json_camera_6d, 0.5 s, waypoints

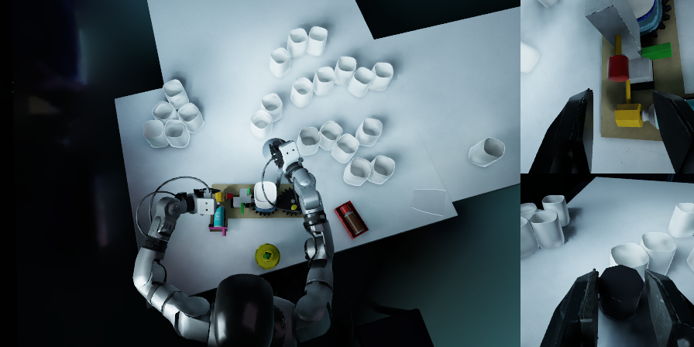R 51 -93 1033, -46 -71 53, 88 -46 15, 32. L -139 81 1052, 70 -10 71, 2 99 13, 42. Camera 1150, 0 -33 -94
{"right": {"position": [0.051, -0.093, 1.033], "rotation": [-0.137, -0.529, -0.837, 0.876, -0.459, 0.147], "gripper": 0.032}, "left": {"position": [-0.139, 0.081, 1.052], "rotation": [0.716, 0.078, -0.694, 0.016, 0.992, 0.127], "gripper": 0.042}}

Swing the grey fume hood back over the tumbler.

{"right": {"position": [0.017, -0.077, 1.030], "rotation": [-0.184, -0.501, -0.846, 0.759, -0.619, 0.202], "gripper": 0.031}, "left": {"position": [-0.140, 0.080, 1.052], "rotation": [0.716, 0.085, -0.693, 0.014, 0.991, 0.136], "gripper": 0.042}}
